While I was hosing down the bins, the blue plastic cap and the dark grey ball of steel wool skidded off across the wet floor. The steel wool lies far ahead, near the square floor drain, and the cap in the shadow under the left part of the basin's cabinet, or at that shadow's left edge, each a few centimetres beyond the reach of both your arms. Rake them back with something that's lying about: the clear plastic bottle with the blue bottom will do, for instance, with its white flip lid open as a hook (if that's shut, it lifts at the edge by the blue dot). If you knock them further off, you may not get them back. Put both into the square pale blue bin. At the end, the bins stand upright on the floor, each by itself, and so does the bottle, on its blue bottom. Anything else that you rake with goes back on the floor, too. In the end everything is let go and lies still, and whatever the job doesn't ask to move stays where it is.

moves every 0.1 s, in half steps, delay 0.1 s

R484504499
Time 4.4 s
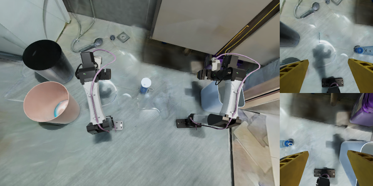C569 R629684357496589545600500507094 L456684351502587549600496502094

R468508498498498500500
R442514497496494500500
R426518494494494500500
R424518492494498500500
R426518492494500500500
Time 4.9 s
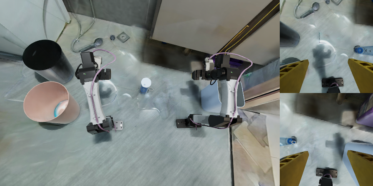C569 R616687357492590542599502514094 L456684351502587549600496502094

R428518493494502500500
R424520494494502498500
R448518498494504498500
R448524499492506498500
R442524501492504498500
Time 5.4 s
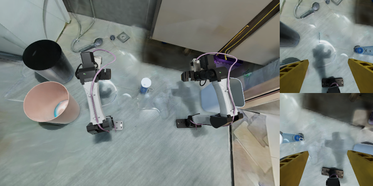C569 R601690356490592539598503518094 L456684351502587549600496502094

R426526498492500498500
R442520499494502498500
R446516501496504498500
R440514503496504498500
R422514500496500498500
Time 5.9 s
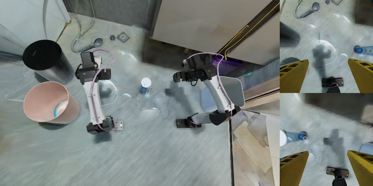C569 R587695355490594533598503521094 L456684351502587549600496502094

R442508503
R444508503498500500500
R440508503498500500500
R420510502498498498500
R438512501
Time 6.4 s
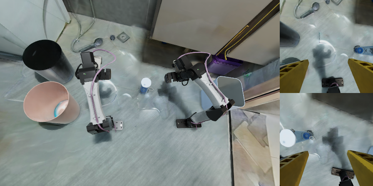C569 R572698354489595529597504525094 L456684351502587549600496502094

R440512501496500498500
R438510501496500498500
R422510500496498498500
R442514495496498496500
R446518493494498496500
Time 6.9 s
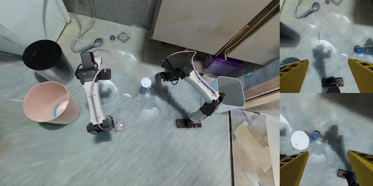C569 R557701354487596526596505529094 L456684351502587549600496502094

R442514495494498496500
R424514496494496498500
R442516491494496496500
R452518490492496494500
R461512488492498496500
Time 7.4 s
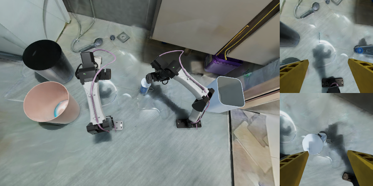C569 R543704355486596523595506531094 L456684351502587549600496502094

R454510490492496498500
R461516486492496496500
R469516486492498494500
R479512487492498494500
R484510489492498494500
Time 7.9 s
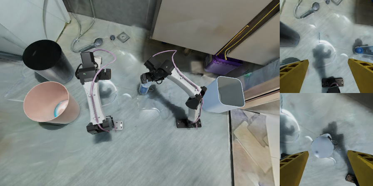C569 R536705355485597521594507533094 L456684351502587549600496502094

R489510487494498494500
R489512487494498494500
R487512487494498494500
R484512489494498496500
R490512490494498496500
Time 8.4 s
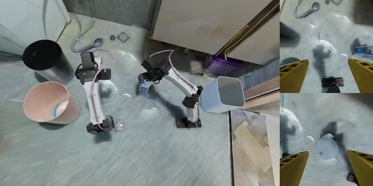C569 R532706355485597520594507534094 L456684351502587549600496502094

R497512488494498494500
R501508488494498494500
R500508490496500496500
R502508490496500496500
R502510490496500494500
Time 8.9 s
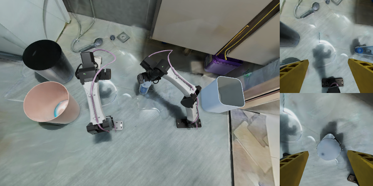C569 R531706354485597519594508534094 L456684351502587549600496502094

R502510490496498494500
R502508494
R502504498
hold
R500494502
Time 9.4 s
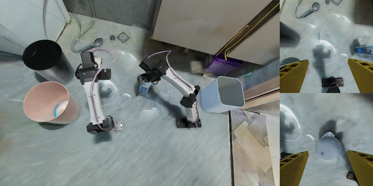C569 R532708353488598517594505534094 L456684351502587549600496502094

R500494502
R500496502
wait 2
R500516502498500498500
R500532502496498496500
R500550502494496492500
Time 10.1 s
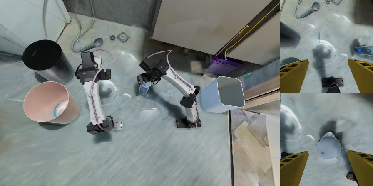C569 R532708353488598517594505534094 L456684351502587549600496502094

R500558504492496490500
R496554506494494492500
R496550506494494494500
R498542504494496494500
R498534504496496496500
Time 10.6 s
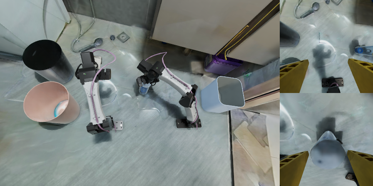C569 R532717353494599513593501536094 L456684351502587549600496502094

R498530504496496496500
R500530502496496496500
R502530502496496496500
R502532502496496494500
R502528502496498496500
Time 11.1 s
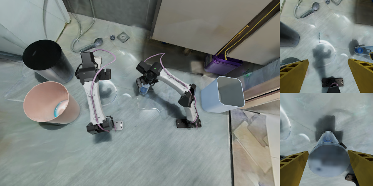C569 R531720353495599512593500537094 L456684351502587549600496502094

R502522502
R502516502
R502512502
R502512502
R502512502
R502510500
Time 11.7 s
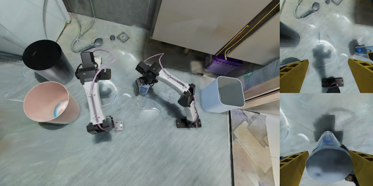C569 R531722353496599511593500537094 L456684351502587549600496502094

R502508498
R502504498
hold
hold
hold
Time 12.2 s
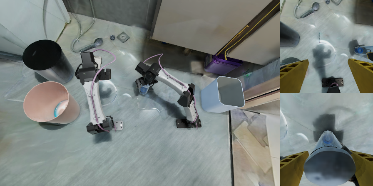C569 R531723353496599511592499538094 L456684351502587549600496502094

R500500500500500500460
R500500500500500500460
R500500500500500500474
R500500500500500500480
R500500500500500500480
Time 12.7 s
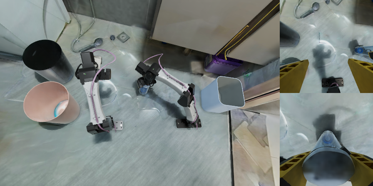C569 R531723353496599510592499538071 L456684351502587549600496502094

R500500500500500500480
R502484500502500502524
R504466498504500506524
R520442509514500511519
R535418520521500515500
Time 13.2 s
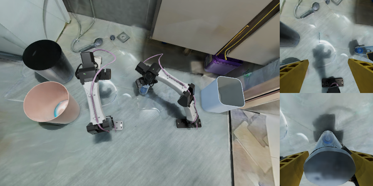C569 R531723353496599511592499538094 L456684351502587549600496502094

R556414537531502514500
R567418555541504512500
R571436565544504508500
R569456571546504504500
R564464579546504504500
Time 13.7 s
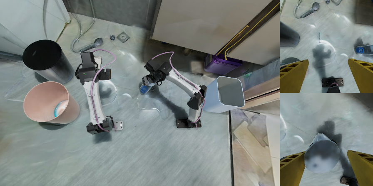C569 R545715359494597525593497536094 L456684351502587549600496502094

R566464581548504504500
R543458566542502506500
R541454568544502506500
R543454572548500506500
R554460577548502504500
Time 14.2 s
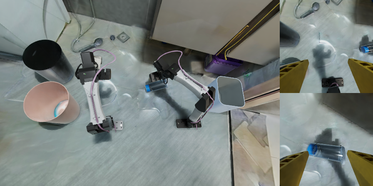C569 R558717370496590543593488534094 L456684351502587549600496502094

R560460585554504505500
R556456595558502507500
R546454586556500507500
R540454594558500507500
R535454598562500509500
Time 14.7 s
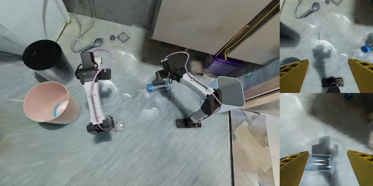C569 R570720381497580560594481529094 L456684351502587549600496502094

R528454589558500509500
R523454595560500511500
R517450603563498513500
R515452599559498513500
R511464601557498513500
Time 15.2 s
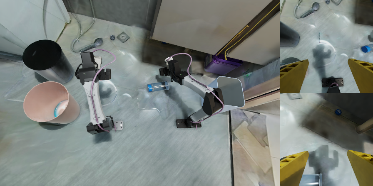C569 R578723397496560580594475523094 L456684351502587549600496502094

R505474602553496515500
R503482602553494517500
R505478604551494518500
R505470604549494520500
R505462604549492520500
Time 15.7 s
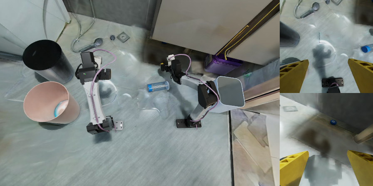C569 R582731412493546589595476520094 L456684351502587549600496502094

R498448582543492518500
R500438584543492520500
R504434588541494520500
R511442603541494522500
R510452579531494518500
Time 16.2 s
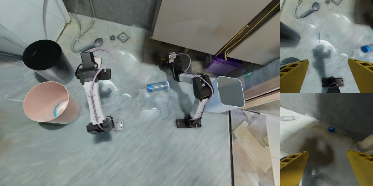C569 R586733429488531594596481518094 L456684351502587549600496502094

R517458573527494515500
R518452575527494517500
R524450589531494520500
R517458569525494517500
R525462565523496517500
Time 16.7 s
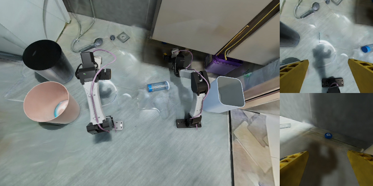C569 R593734442486523596597485518094 L456684351502587549600496502094

R525458569521494519500
R530454584523494521500
R523458565521496517500
R525466555517496517500
R520470549515496515500
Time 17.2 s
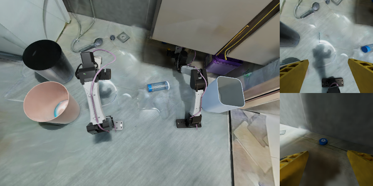C569 R600733454484515598598491518094 L456684351502587549600496502094

R517466553515496515500
R514468545513496513500
R514472537509496512500
R515476529508498510500
R513476525508498510500
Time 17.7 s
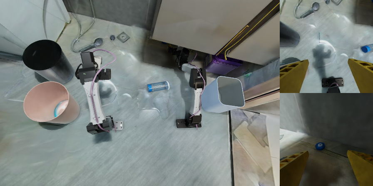C569 R603732461482511598598495519094 L456684351502587549600496502094

R509478522508498508500
R507478522508498508500
R509478522508498508500
R509478522508498508500
R509476518510500508500
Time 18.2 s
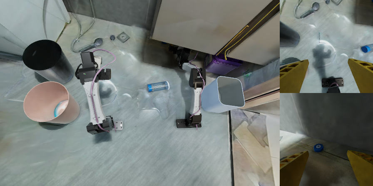C569 R604732464481510598598497520094 L456684351502587549600496502094

R505476514508500506500
R502476510508500506500
R502474508508498504500
R502472508508498504500
R500474508508500504500
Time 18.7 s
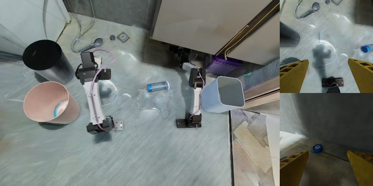C569 R604732465480509598598498520094 L456684351502587549600496502094

R502476506508500504500
R502486504506500504500
R502492502
R502494500
R500494500
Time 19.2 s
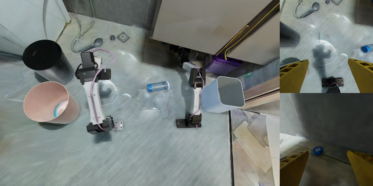C569 R605730466480507598598499520094 L456684351502587549600496502094

R500492500
R500496500
hold
hold
hold
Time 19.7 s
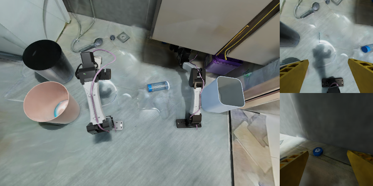C569 R605730466480505598598499520094 L456684351502587549600496502094

hold
R494496490498498498500 L510506500502504498500
R487492481498496498500 L518512501504508496500
R474484459498490498500 L540526504510520492500
R461466438498486498500 L562530505516530491500
R458432424502480498500 L576532510523538487500
R450400419510476498500 L579528516527542485500
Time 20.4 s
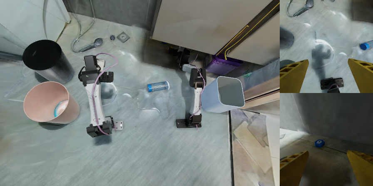C569 R603738458476515596597501524094 L463692350511586549599492491094

R453398436514478499500 L563516519525534487500
R459418432510472494500 L561512521525532489500
R464444420504468492500 L563512521527532489500
R470464414498468492500 L563516515525532489500
R472460411500464492500 L563516515525534487500
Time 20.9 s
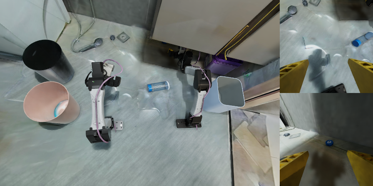C569 R596729444461515591592501539094 L475700351527580553595487471094

R478454409500462490500 L565514517527534487500
R482458409500464490500 L563514517525534487500
R483462405498462490500 L567514515525534487500
R477470399494460490500 L567512517527534485500
R477480399492460490500 L565512513527534485500
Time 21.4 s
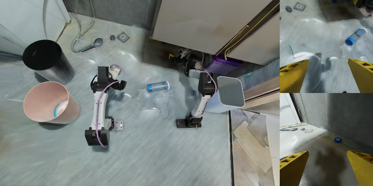C569 R594724428444518581582498557094 L486708352543574553587483453094

R477482395490460490500 L569512513527536485500
R479486393490458490500 L573512516529538483500
R481490405490464492500 L565508515527534485500
R484494417492468494500 L569514515529536483500
R483498427492474494500 L577518516529540483500
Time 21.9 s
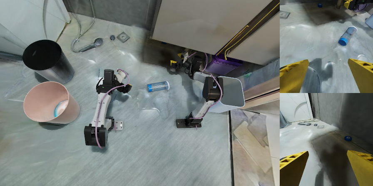C569 R592721413430524567568497573094 L498714353558565550575483436094

R487500441492480496500 L565514513525534485500
R490498457494486496500 L567514513525536485500
R493494470496492498500 L573514516529538483500
R495494476498494498500 L564512511525532485500
R497492478 L568518507525534483500
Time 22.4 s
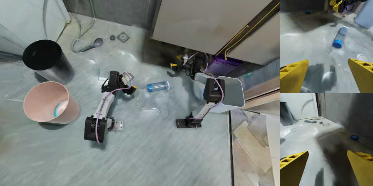C569 R591722409425527561563498578094 L511723354572556541558484420094

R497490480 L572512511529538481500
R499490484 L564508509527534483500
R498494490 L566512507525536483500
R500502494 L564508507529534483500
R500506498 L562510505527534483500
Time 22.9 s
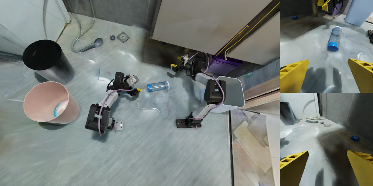C569 R591720406424527560561498579094 L522729355582547532542488410094

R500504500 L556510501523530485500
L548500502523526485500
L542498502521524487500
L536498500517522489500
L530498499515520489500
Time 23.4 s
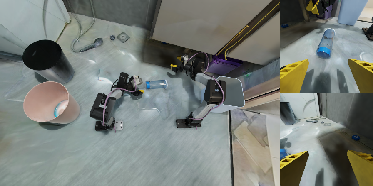C569 R591721406424527560561498579094 L530735355588540523528493404094

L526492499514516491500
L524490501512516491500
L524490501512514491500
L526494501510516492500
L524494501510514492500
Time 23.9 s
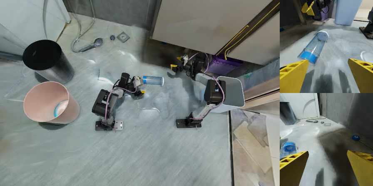C569 R591721406424527560561498579094 L533736355590538520523495403094

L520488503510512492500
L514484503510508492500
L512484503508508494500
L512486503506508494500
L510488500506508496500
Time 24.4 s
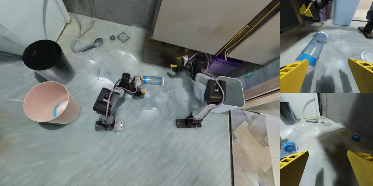C569 R591721406424527560561498579094 L534736355592536518521497402094

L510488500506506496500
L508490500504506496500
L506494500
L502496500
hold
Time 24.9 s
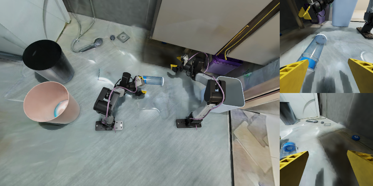C569 R591720406424527560561498579094 L535735355593534516518499402094

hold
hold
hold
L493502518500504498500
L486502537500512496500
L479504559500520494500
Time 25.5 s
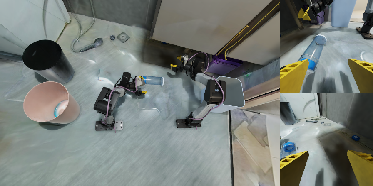C569 R591720406424527560561498579094 L535734359594532513514501401094

L469508571498526494500
L467512560494532494500
L474524547492534494500
L480534535488536491500
L502552506484528493500
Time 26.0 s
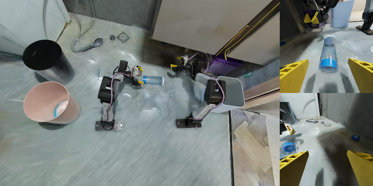C569 R591720406424527560561498579094 L531735378596528499497507400094

L515560483484518495500
L516548465484510497500
L519540473488506497500
L521536481490504498500
L519538483488502499500
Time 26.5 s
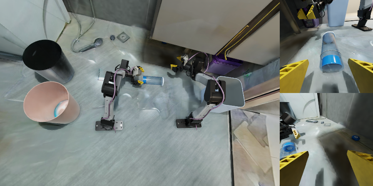C569 R591720406424527560561498579094 L534742377596527494492505400094

L517538483488500499500
L513534485488498501500
L509528488488498501500
L506526490488498501500
L506530490488498501500
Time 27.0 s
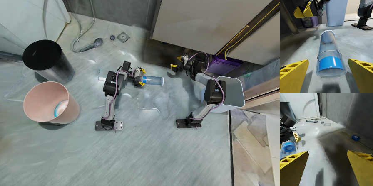C569 R591720406424527560561498579094 L537745376597525493491505401094

L509534488488498503500
L509536486488498503500
L505530488488498503500
L500526490488498503500
L496524490488498505500
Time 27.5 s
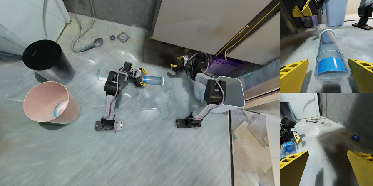C569 R591720406424527560562498579094 L539747376597524492491505401094

L496522490488498505500
L496522490488498505500
L496522490488498505500
L496522490488498505500
L496518492490498504500
L498512494492498504500
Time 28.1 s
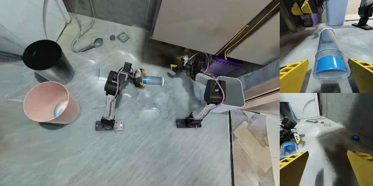C569 R591721406424527560562498579094 L538749375596525492491502400094

L498506496
hold
hold
hold
hold
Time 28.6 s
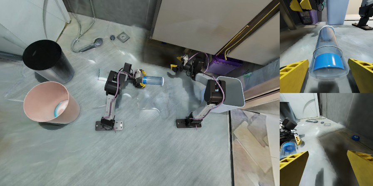C569 R591721406424527560562498579094 L538750374596526492492499400094

hold
L502496500502500498460
L502496500502500498460
L502496502502500498473
L502496502502500498479
L502496502504500498480
